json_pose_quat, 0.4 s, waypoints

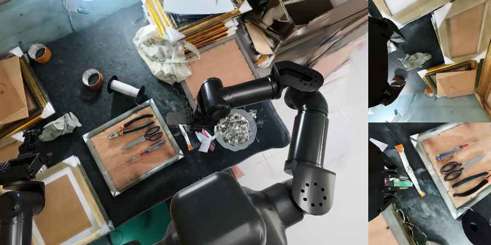R 331 -79 18, 12 23 -97, 90 -44 0, 20. L 507 475 133, 57 -7 -82, 80 -21 57, 104. Camera 225 -3 967, 13 -7 -99, -43 -90 0
{"right": {"position": [0.331, -0.079, 0.018], "rotation": [0.068, -0.841, -0.525, -0.112], "gripper": 0.020}, "left": {"position": [0.507, 0.475, 0.133], "rotation": [0.213, 0.747, 0.593, 0.212], "gripper": 0.104}}

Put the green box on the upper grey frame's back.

{"right": {"position": [0.338, -0.092, 0.073], "rotation": [0.067, -0.841, -0.525, -0.111], "gripper": 0.000}, "left": {"rotation": [0.212, 0.748, 0.593, 0.212]}}
